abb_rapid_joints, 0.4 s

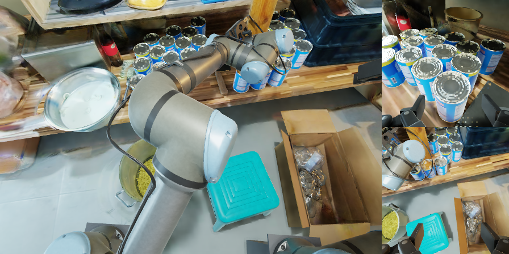R joints -73 -55 -112 -78 84 16, 376 -359 415, 45 1 -89, -2 -100 -2, 87. L joints -120 -146 -56 -63 145 -83, 761 -37 130, 47 69 -55, 82 -57 0, 87. Camera 80 -4 763, 45 6 -89, 6 -100 -4
T_ROB_R: MoveAbsJ [-72.9,-55.3,-111.9,-77.9,83.8,16.2], vmax, fine, tool0;
T_ROB_R: g_MoveTo 87.4;
T_ROB_L: MoveAbsJ [-119.9,-145.6,-56.2,-63.1,144.8,-83.0], vmax, fine, tool0;
T_ROB_L: g_MoveTo 87.1;

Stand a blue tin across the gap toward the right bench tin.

T_ROB_R: g_MoveTo 87.5;
T_ROB_L: MoveAbsJ [-118.6,-147.1,-57.6,-58.3,145.6,-80.5], vmax, fine, tool0;
T_ROB_L: g_MoveTo 87.6;
